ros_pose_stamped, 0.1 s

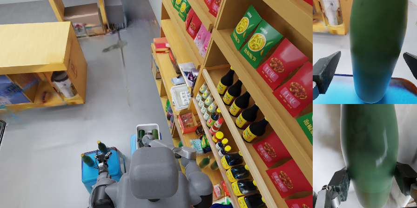R 548 96 4, 40 23 -89, -7 97 22, 60. L 451 430 66, 93 25 -29, 26 -97 0, 88. Camera -122 7 1573, 56 -3 -82, -3 -100 2
right_pose: {position: {x: 0.5481, y: 0.0965, z: 0.0044}, orientation: {x: -0.010, y: 0.972, z: 0.114, w: 0.205}}
right_gripper: {position: 0.0596}
left_pose: {position: {x: 0.4515, y: 0.4303, z: 0.0656}, orientation: {x: -0.795, y: -0.106, z: -0.592, w: 0.076}}
left_gripper: {position: 0.0875}

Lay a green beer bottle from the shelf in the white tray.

right_pose: {position: {x: 0.5481, y: 0.0967, z: 0.0045}, orientation: {x: -0.010, y: 0.972, z: 0.115, w: 0.204}}
right_gripper: {position: 0.0417}
left_pose: {position: {x: 0.4529, y: 0.4293, z: 0.0644}, orientation: {x: -0.796, y: -0.105, z: -0.591, w: 0.074}}
left_gripper: {position: 0.0878}
